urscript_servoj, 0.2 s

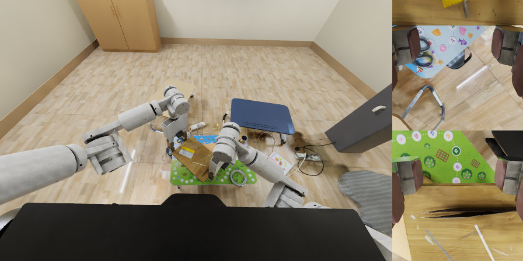R joints 127 -100 32 91 28 -118 20, 357 -144 132, 0 -3 -100, -72 69 -2, 101. L joints -134 -104 149 -60 -31 96 73, 543 119 142, 0 1 -100, -73 68 1, 101. Torso joints 39. Base. Camera 65 -3 962, 59 0 -80, 2 -100 2
servoj([2.2093, -1.7441, 0.5548, 1.5808, 0.4921, -2.0529, 0.3482]) # right
rq_move(0) # right
servoj([-2.3435, -1.8125, 2.6085, -1.0479, -0.5404, 1.6773, 1.2788]) # left
rq_move(1) # left
set_torso([0.039])
set_base([0.000, 0.000, 0.0000])

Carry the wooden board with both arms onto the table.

servoj([2.2316, -1.7298, 0.5281, 1.5960, 0.5380, -2.0443, 0.4022]) # right
servoj([-2.3477, -1.8128, 2.6111, -1.0509, -0.5451, 1.6812, 1.2915]) # left
rq_move(2) # left
